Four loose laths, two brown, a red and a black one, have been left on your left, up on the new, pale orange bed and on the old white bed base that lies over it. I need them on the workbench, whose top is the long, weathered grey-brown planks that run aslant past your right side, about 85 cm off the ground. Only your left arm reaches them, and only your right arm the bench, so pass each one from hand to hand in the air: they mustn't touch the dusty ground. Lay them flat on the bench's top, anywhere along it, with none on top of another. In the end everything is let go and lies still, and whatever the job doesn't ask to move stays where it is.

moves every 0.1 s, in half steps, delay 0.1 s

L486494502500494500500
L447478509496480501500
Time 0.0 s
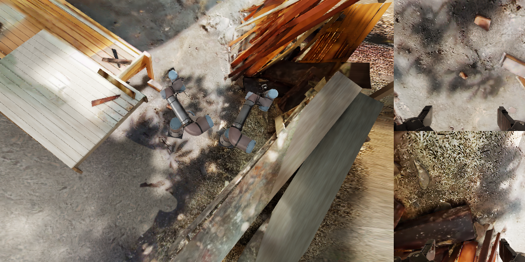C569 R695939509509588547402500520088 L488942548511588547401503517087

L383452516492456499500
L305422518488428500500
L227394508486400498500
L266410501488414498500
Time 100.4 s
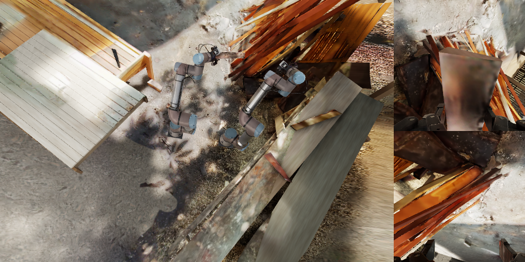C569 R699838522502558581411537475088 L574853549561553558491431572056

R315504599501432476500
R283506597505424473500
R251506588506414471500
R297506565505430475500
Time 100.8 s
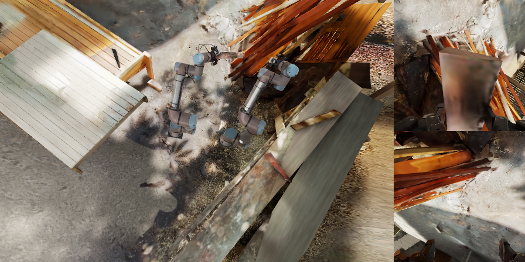C569 R675838536483558579427547450088 L574853550561553558491431572056

R262506558508420473500
R237506541512412470500
R288506528511430476500
R266506513513422476500
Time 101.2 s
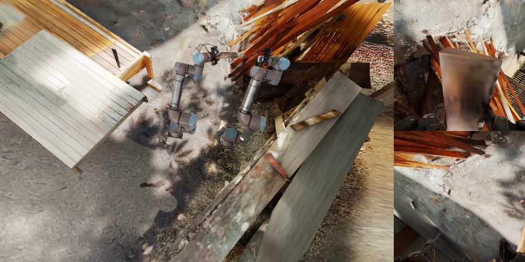C569 R646839544464559572453556431088 L574853550561553558491431572056

R260506498515420476500
R250506483517416476500
R260506469517420478500
R291506463516430482500
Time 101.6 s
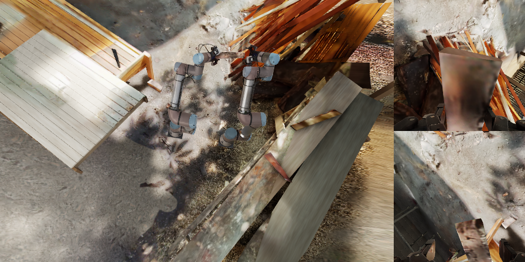C569 R618839545448559561483563424088 L574853550561553558491431572056

R344504466512446486500
R398504475509466491500
R441502484505480495500
R471502492504490497500
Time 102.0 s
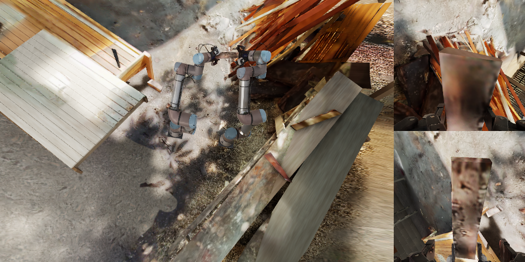C569 R597840541438560550506568427088 L574853550561553558491431572056

R487500496
R494500499
hold
hold
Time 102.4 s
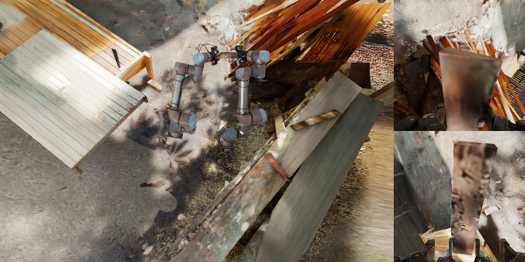C569 R594840540437560549509569428088 L574853550561553558491431572056

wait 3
L496488484500498498490
L492478471
L489470459501496496490
L488464453501496494490
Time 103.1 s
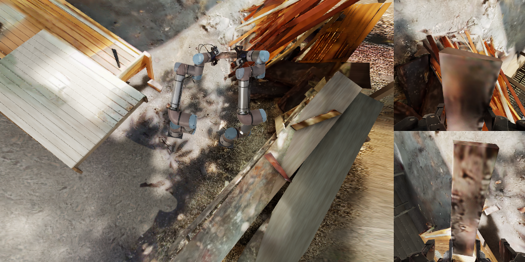C569 R594840540437560549509569428088 L574852548561553559491431572056

L488466455503496494490
L488468457503496494490
L490476469
L493484481
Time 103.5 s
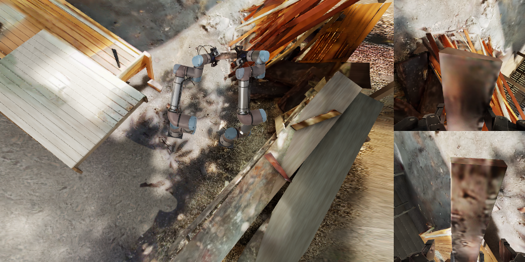C569 R594840540437560549509569428088 L573848543562551560488431571056

L495492491
L497496496
hold
hold
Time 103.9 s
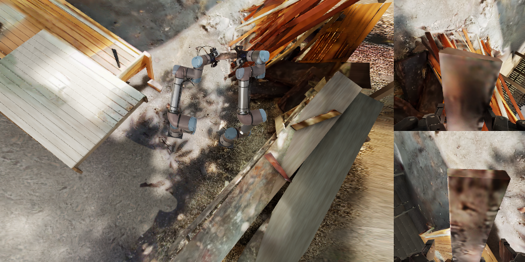C569 R594840540437560549509569428088 L572846541562550561487430571056

hold
R500500500500500500460
R500500500500500500460
R500500500500500500460
hold
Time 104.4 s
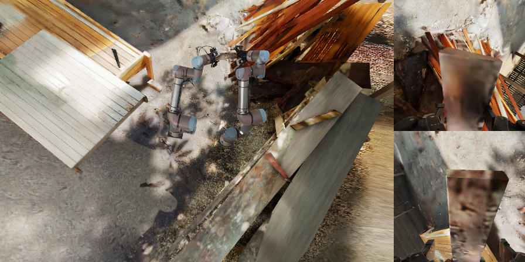C569 R594840540437560549509569428081 L572846541562550561486431571056

R500500500500500500460
R500500500500500500460
R500498500500500500460
R500498500500500500460
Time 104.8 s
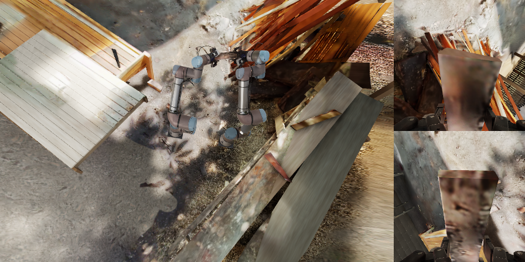C569 R594840540437560549509568428049 L572846541561550561486430570056

R500498500500500500460
hold
hold
hold
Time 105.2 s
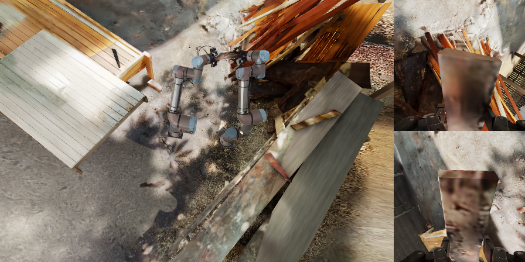C569 R594840540437560549509568427049 L572846541561550561486430570056

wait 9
L502500498498502500531
L501500496498502500531
L501498496498502500531
L501498494500502500531
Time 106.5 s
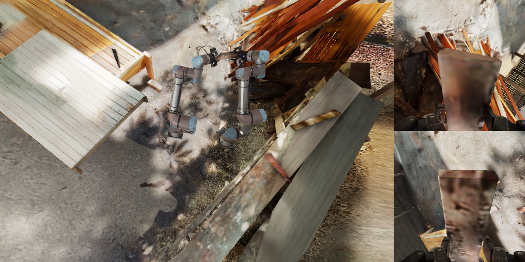C569 R594840540437560549509568427049 L572846541562550561486431571060

L492484483500500500524
L484472472500500500508
L476454453
L468440438
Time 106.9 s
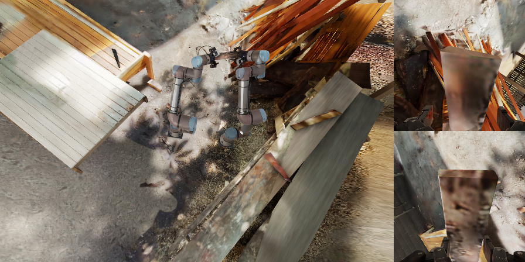C569 R594840540437560549509568427049 L571844539562550560486431571087

L473450449
L481464462
L489480477
L494490489
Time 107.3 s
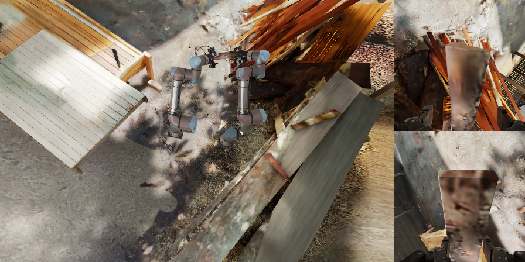C569 R594840540437560549509568428049 L568838533562550560486431571087

L497496494
hold
hold
hold
